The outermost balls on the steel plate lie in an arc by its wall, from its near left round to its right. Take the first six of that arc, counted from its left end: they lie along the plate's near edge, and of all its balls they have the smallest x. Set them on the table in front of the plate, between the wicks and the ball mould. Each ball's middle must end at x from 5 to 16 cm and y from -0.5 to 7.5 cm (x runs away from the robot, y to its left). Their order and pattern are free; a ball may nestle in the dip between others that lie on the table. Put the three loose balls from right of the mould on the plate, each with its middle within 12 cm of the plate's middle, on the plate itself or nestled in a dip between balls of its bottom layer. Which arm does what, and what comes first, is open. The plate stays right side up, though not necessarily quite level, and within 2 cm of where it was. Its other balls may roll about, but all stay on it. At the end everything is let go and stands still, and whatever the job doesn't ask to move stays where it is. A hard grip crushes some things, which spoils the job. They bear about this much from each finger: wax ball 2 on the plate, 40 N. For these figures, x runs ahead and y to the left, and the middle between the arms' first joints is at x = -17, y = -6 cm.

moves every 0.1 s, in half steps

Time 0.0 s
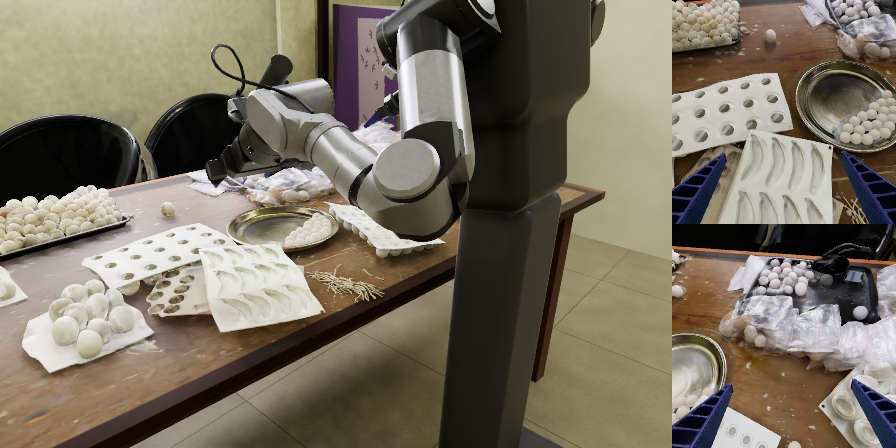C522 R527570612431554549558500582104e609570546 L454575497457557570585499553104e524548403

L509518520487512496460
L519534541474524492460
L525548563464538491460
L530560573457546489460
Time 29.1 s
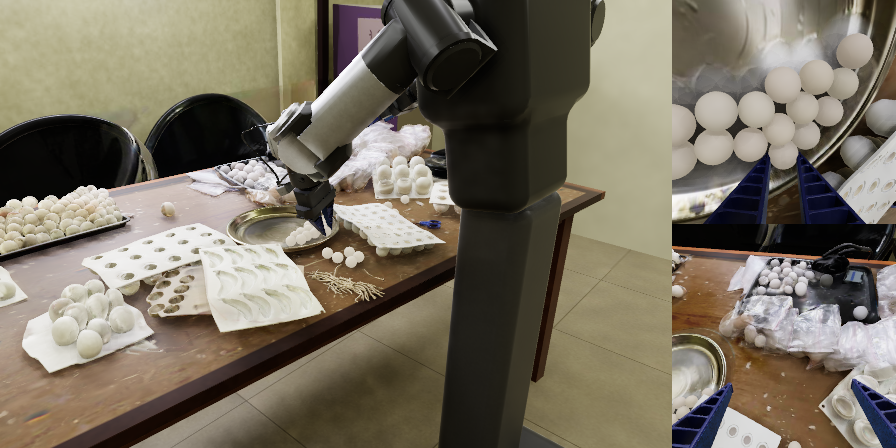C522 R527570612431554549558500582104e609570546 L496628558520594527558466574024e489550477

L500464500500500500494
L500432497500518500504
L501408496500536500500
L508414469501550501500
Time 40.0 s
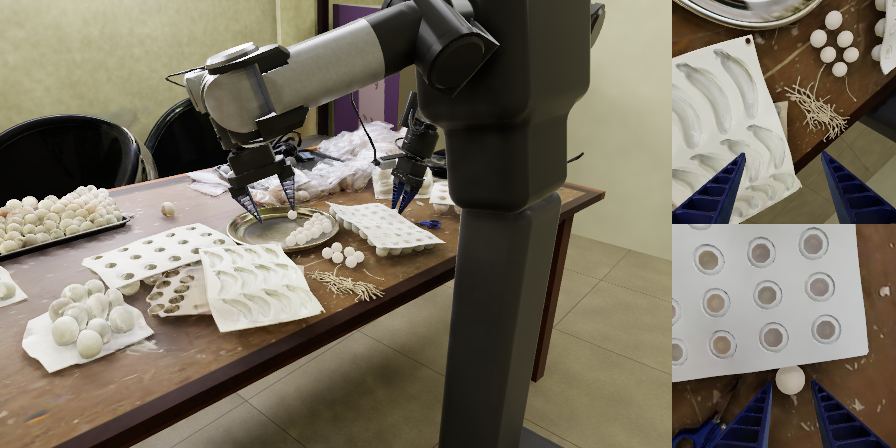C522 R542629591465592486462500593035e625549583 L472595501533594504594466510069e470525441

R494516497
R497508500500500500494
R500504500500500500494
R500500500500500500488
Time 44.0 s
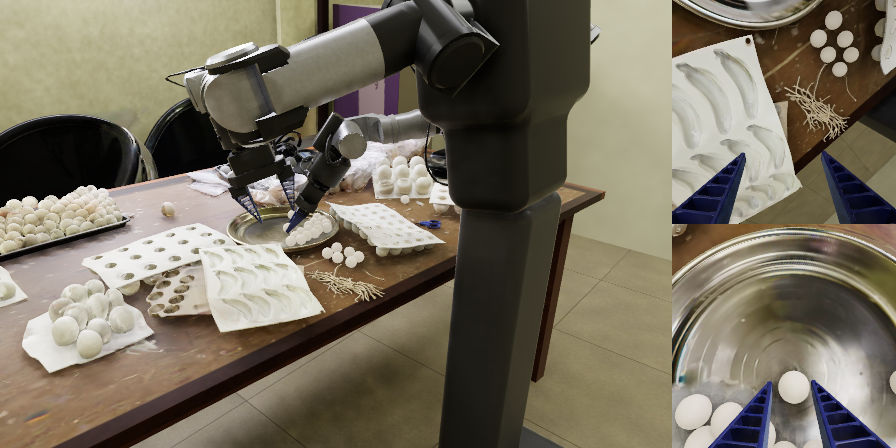C522 R469629563439580502502500600035e571551564 L472595501533594505594466510069e470525441

R500458500
R501424501
R506400506
R542414529496514499500e536482557
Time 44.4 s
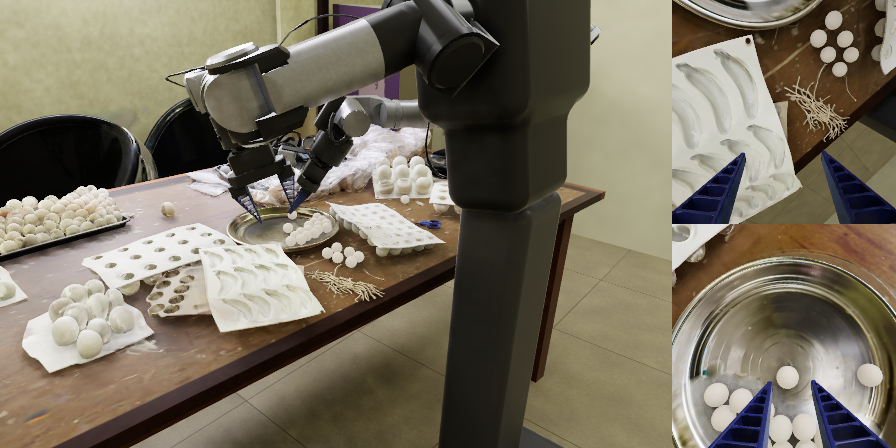C522 R471614565440580502505500600035e575550570 L472595501533594505594466510069e470525441

R574442550493526493500e553492557
R599478565493532487500
R597490560488538489500
R602500567488540486500
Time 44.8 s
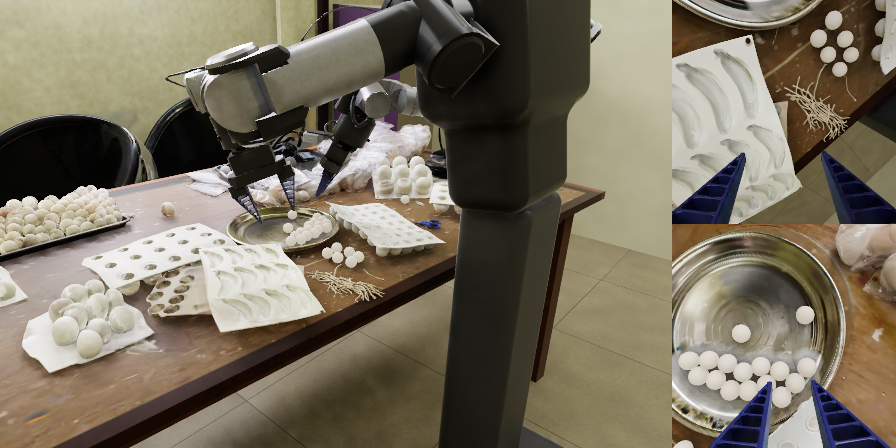C522 R491610578449586511530505595035e587549579 L472595501533594505594466510069e470525441

R602498567488540486500
R602498567490540487500
R602498567490540487500
R603500569488540486500e554506508
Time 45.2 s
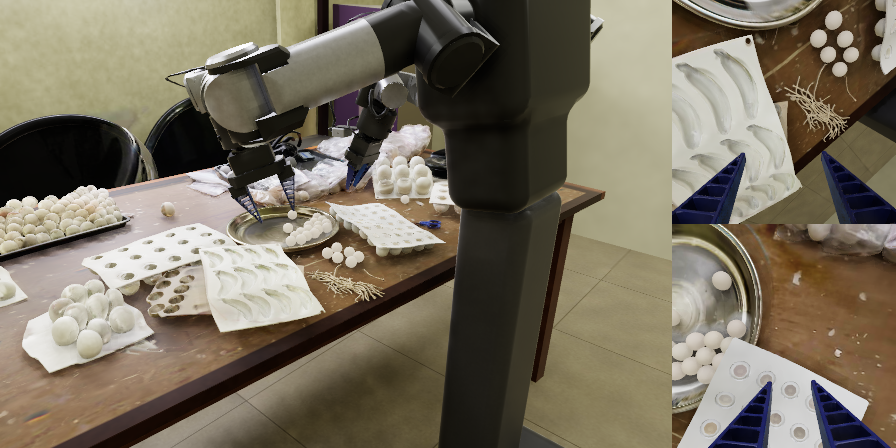C522 R513610592463591517557508582035e599549584 L472595501533594505594466510069e470525441

R603498569488540486500e551504505
R604500567488542486500
R602498570490542487500
R603500569490542487500
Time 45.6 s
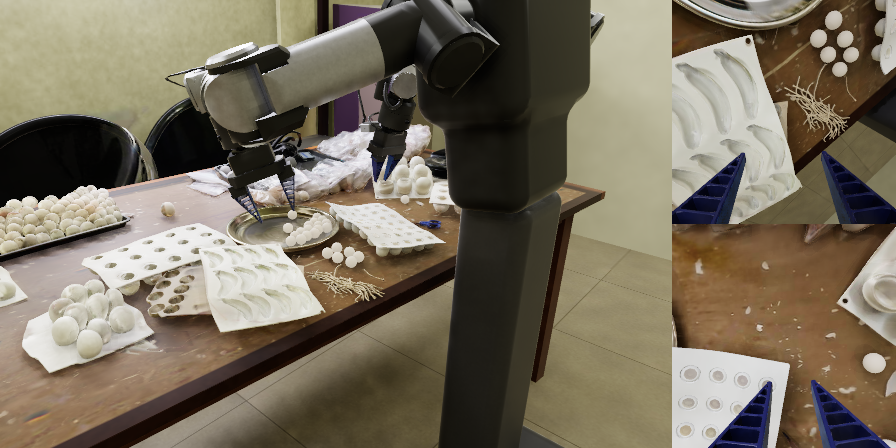C522 R531610605476595518576507564035e608549585 L472595501533594505594466510069e470525441

R606502572488542486500
R596524565488540486500
R586544558491540486500
R550558529491532489500e500496503
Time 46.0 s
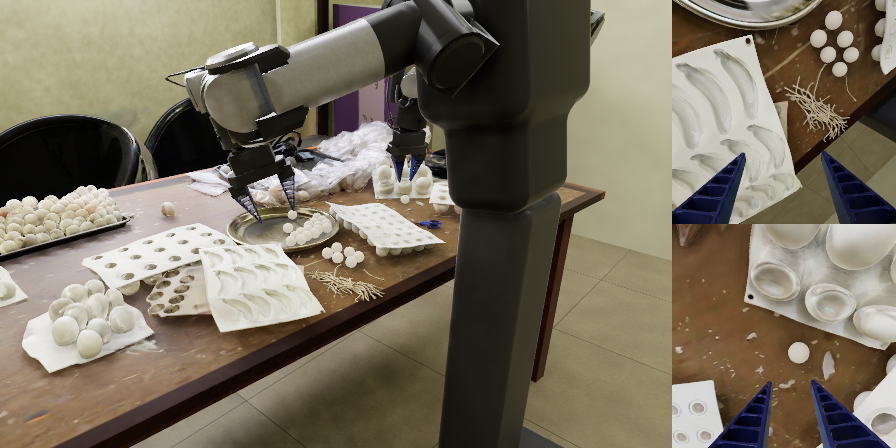C522 R552616619491598516593502536035e614547587 L472595501533594505594466510069e470525441

R517560511494524492500e482502499
R501534499497512494500
R500512497
hold
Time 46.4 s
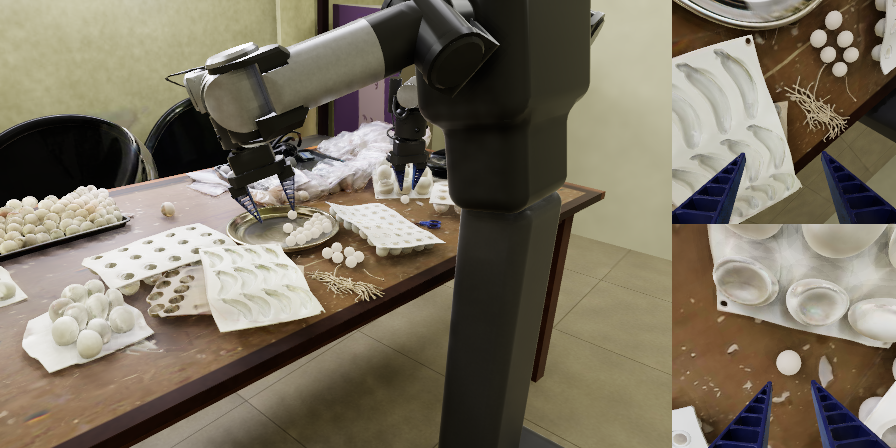C522 R553621619496599514596500529035e612547587 L472595501533594505594466510069e470525441

hold
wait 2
R497518500
R496536504
R500538503
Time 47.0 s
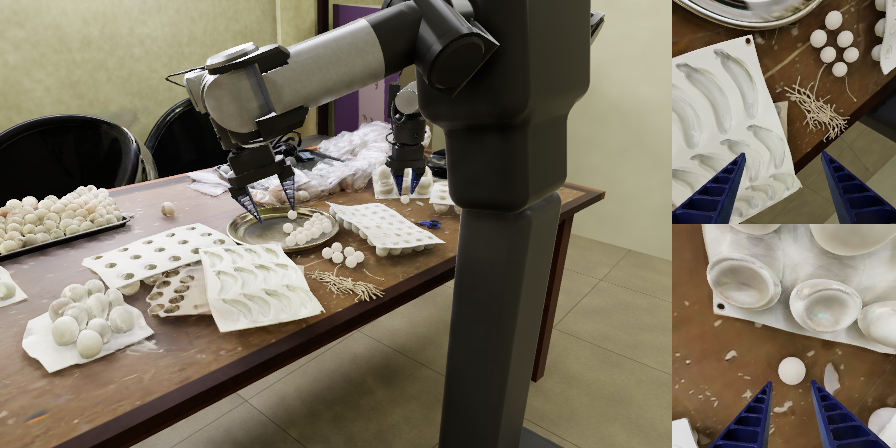C522 R552626620496599514596500529035e611548586 L472595501533594505594466510069e470525441

R500528503
R500522503
R499518501
R500510503500498500494
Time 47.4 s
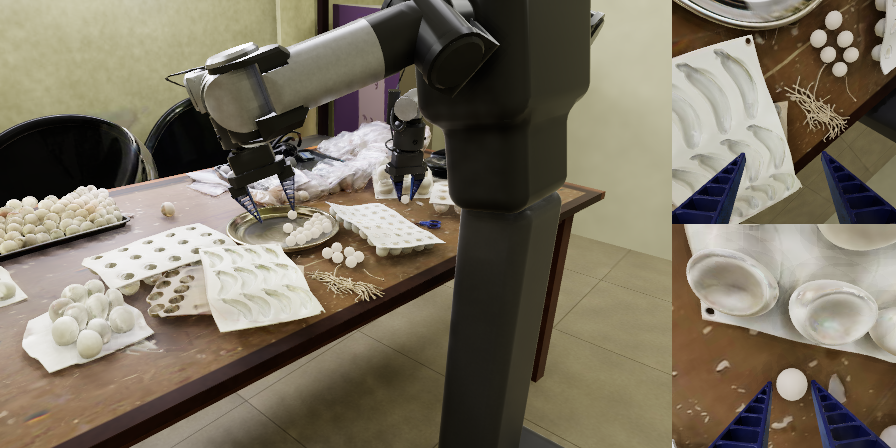C522 R552630620496599514596500529034e609549585 L472595501533594505594466510069e470525441

R500504500499498501494
R500500500500500500488
R501500501500500500488
R501500501500500500488
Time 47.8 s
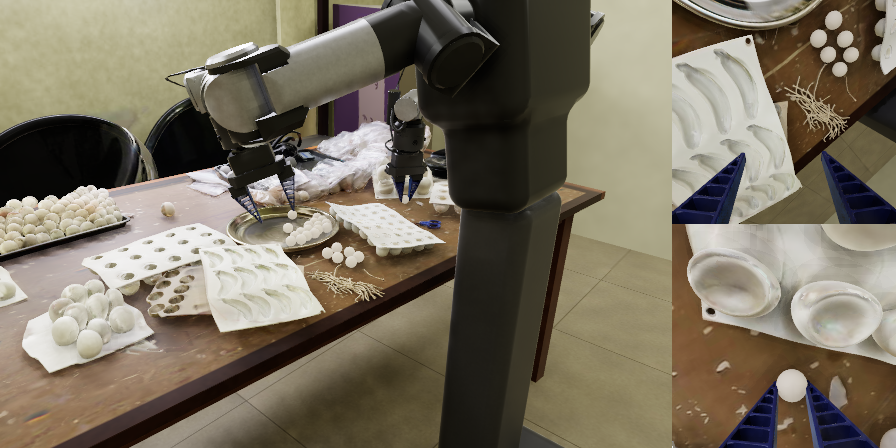C522 R552630620495599514596500529024e609549585 L472595501533594505594466510069e470525441

R500500500500500500488
R500500500500500500494
R500480500500500500494
R500462500500500500494
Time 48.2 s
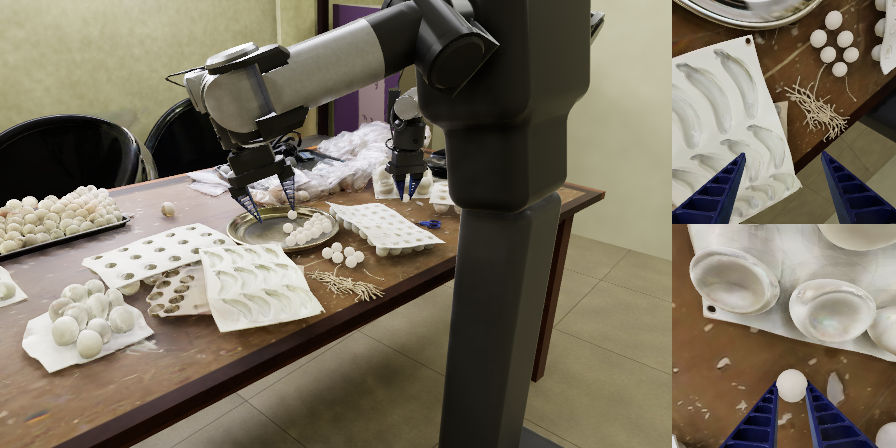C522 R552628620496599514596500529024e610548586 L472595501533594505594466510069e470525441

R496428501501500501504
R491406497
R452412481507478510500
R419430463512458517500
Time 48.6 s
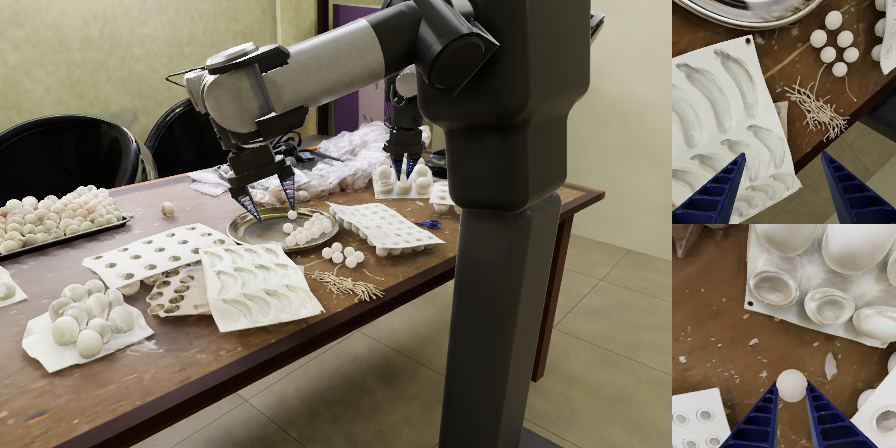C522 R549614619493599516594501534024e611545588 L472595501533594505594466510069e470525441

R399462444512450517500
R390488438512450517500
R388500434513450518500e463508492
R390498438514452517500e462506491
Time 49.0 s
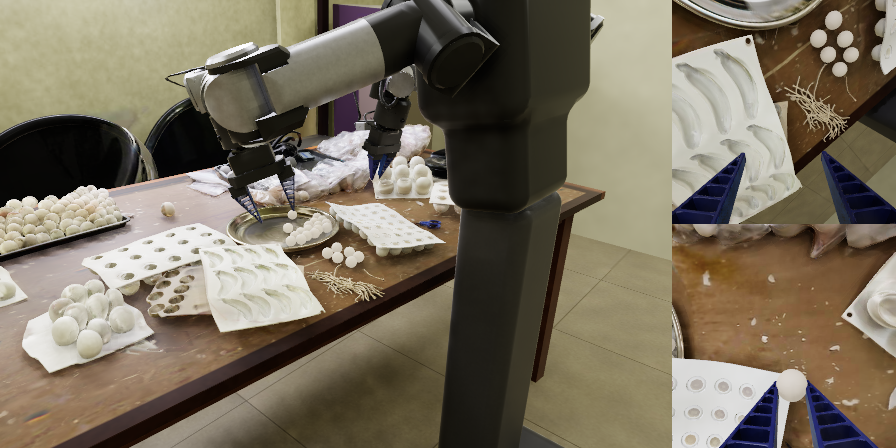C522 R528609607474595518575508565024e606546587 L472595501533594505594466510069e470525441

R389498437514450517500
R387498436512450517500
R393500438513452515500
R391498440514452517500
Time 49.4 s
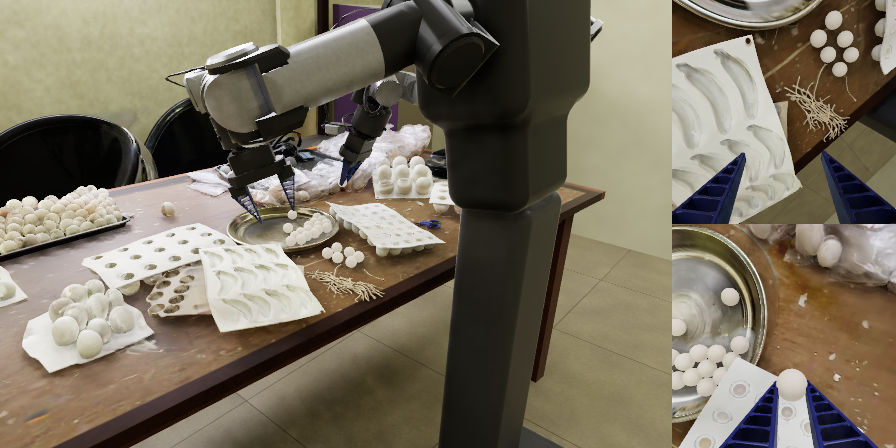C522 R502609593455588514542507591024e594547584 L472595501533594505594466510069e470525441

R393500438513452518500
R393500441512454517500e443506470
R394506440512456514500e436504466
R391510440512458514500
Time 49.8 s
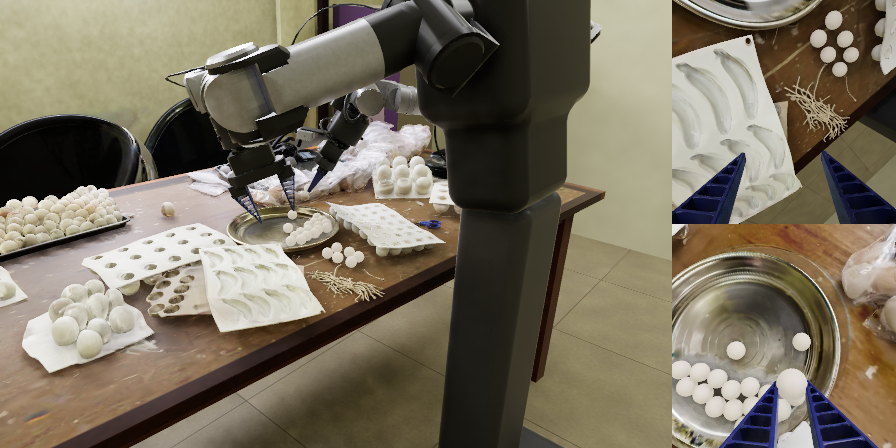C522 R479609580441581503508502600024e583548578 L472595501533594505594466510069e470525441

R421552458507476507500
R451590473
R484594490
R497572500
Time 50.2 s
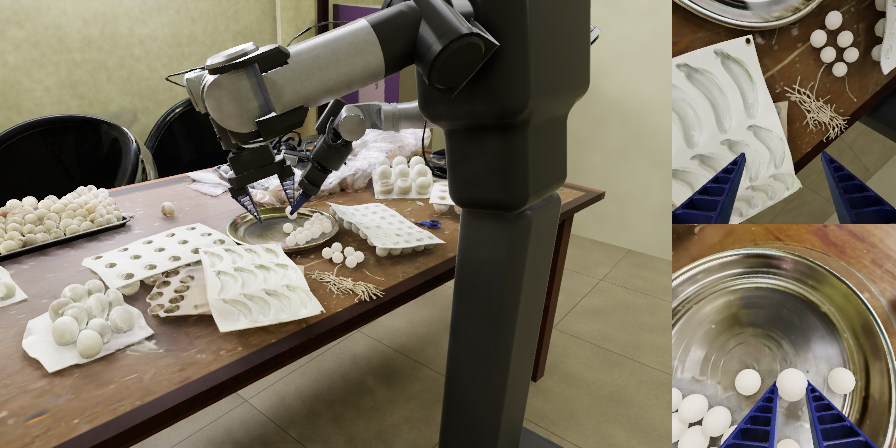C522 R470622574439579501501500600024e573549570 L472595501533594505594466510069e470525441

R503548506
R501532499
R500514497500500500514
R500504497500500500512e499492510
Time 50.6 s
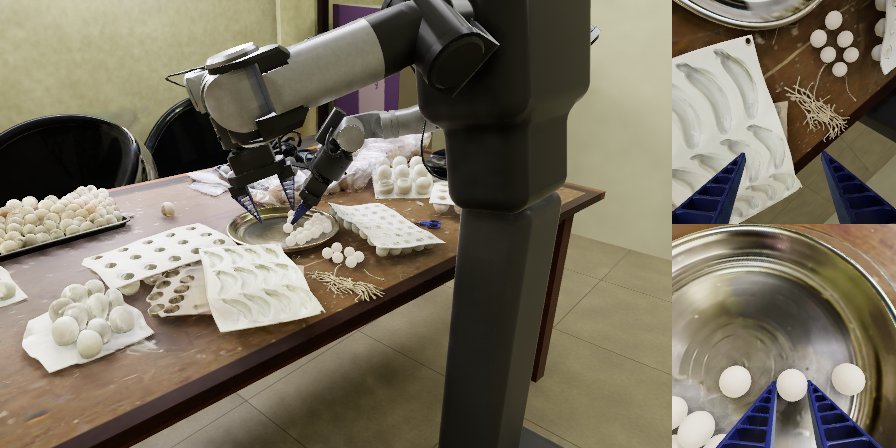C522 R470630575440580501502500600028e571549567 L472595501533594505594466510069e470525441

R499500499499500501508e499490513
hold
hold
hold
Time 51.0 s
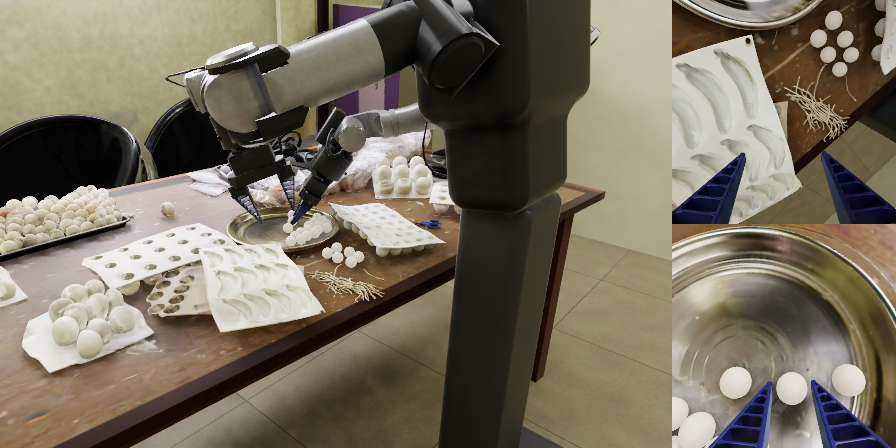C522 R470629575439579501502500600035e571548569 L472595501533594505594466510069e470525441

hold
hold
R501478499
R500456500
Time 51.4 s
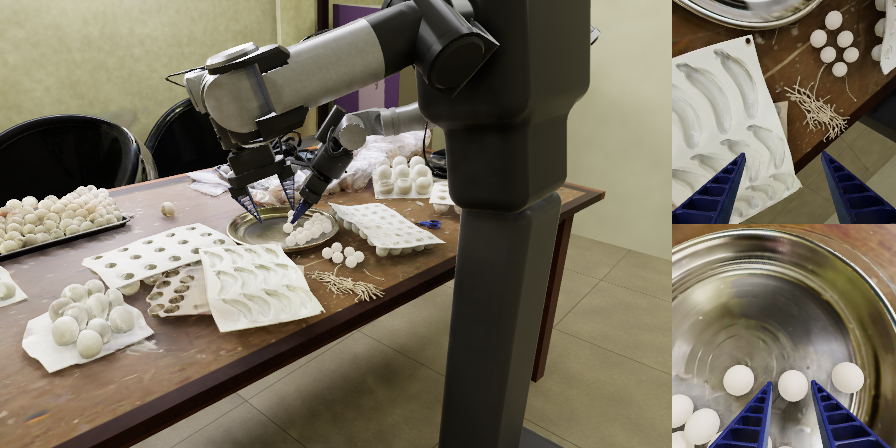C522 R471627575440580501502501600035e573547571 L472595501533594505594466510069e470525441

R503420503
R509394506
R541396520503498503535
R576412531501498501535
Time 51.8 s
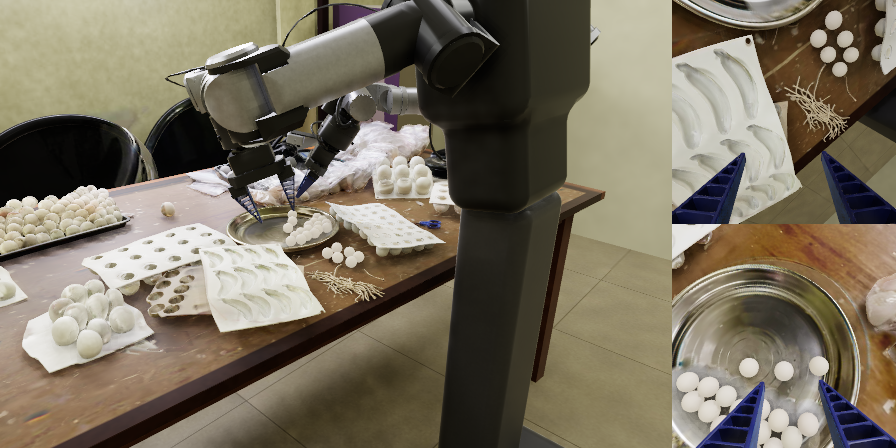C522 R477609578440580501502500600057e581544580 L472595501533594505594466510069e470525441

R601440539500500500522
R603448538
R587466531
R564472523
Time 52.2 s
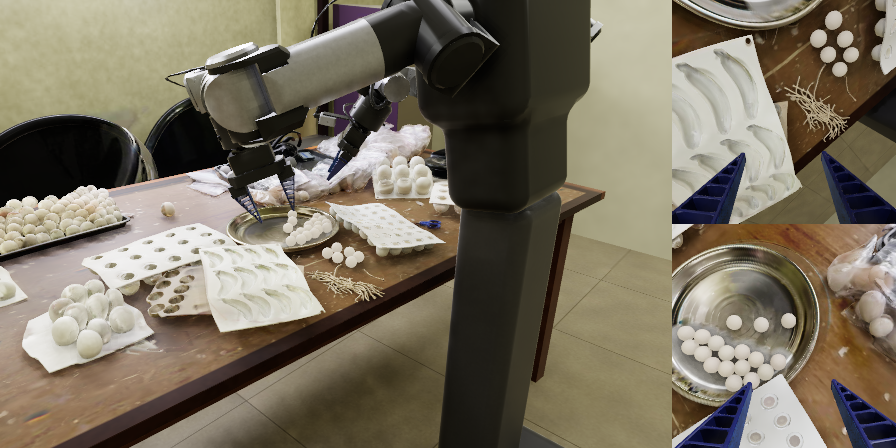C522 R496599586440580502502500600070e599542590 L472595501533594505594466510069e470525441

R531484508
R509496503
hold
hold
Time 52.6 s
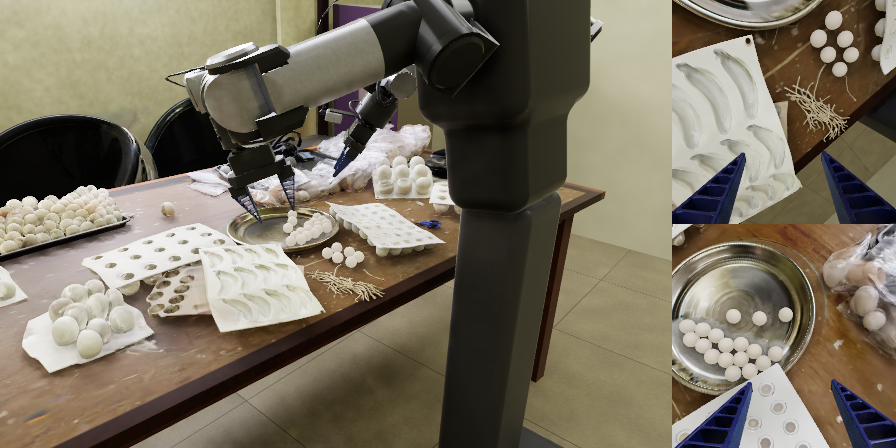C522 R498598587439580502502499600070e602541591 L472595501533594505594466510069e470525441

hold
hold
hold
hold
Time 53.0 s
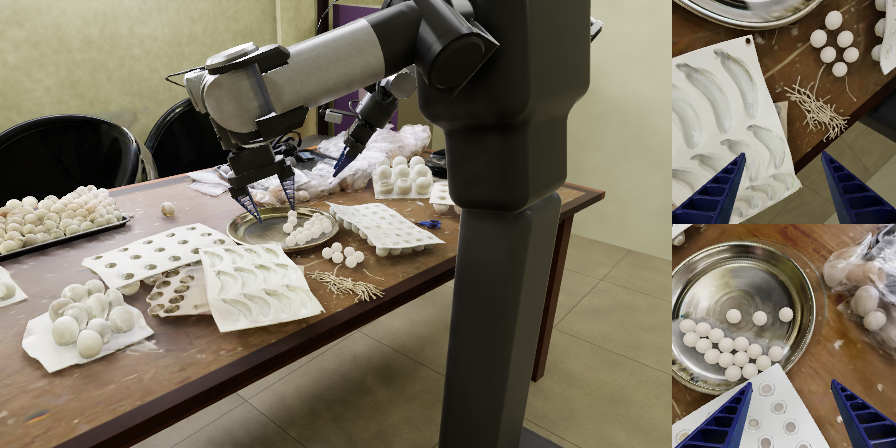C522 R499598587439580501502500600070e602541591 L472595501533594505594466510069e470525441

hold
hold
hold
hold
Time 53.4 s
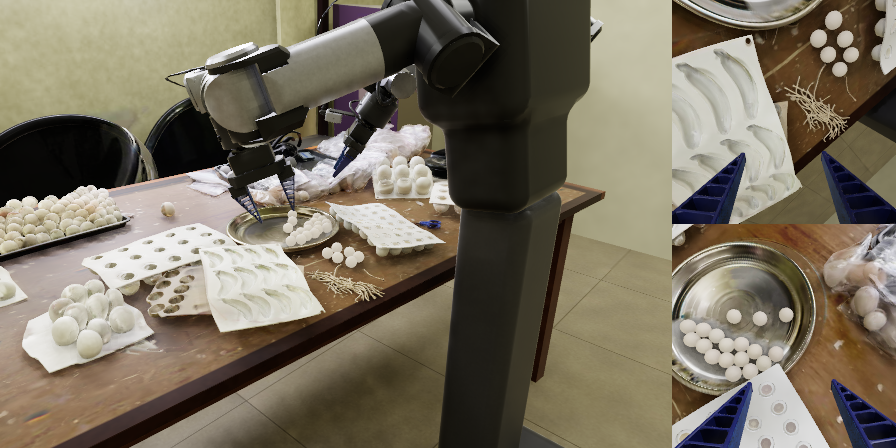C522 R498598587439579501502500600070e602541591 L472595501533594505594466510069e470525441

hold
hold
hold
hold
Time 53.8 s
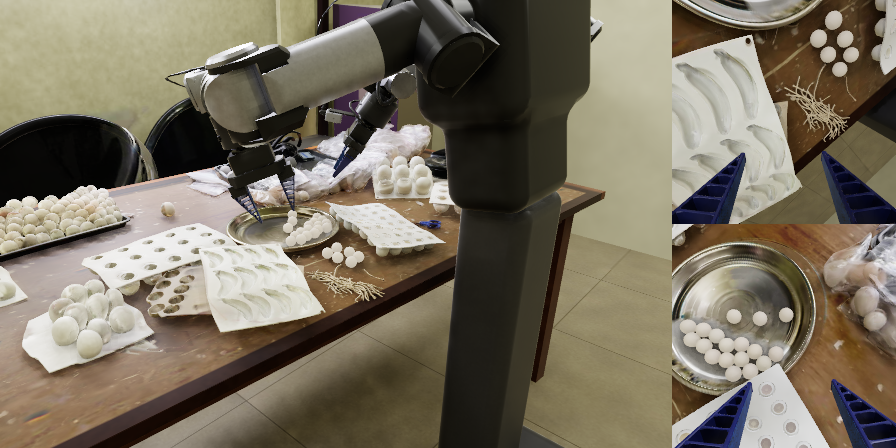C522 R498598587439579501502500600070e602541591 L472595501533594505594466510069e470525441

done
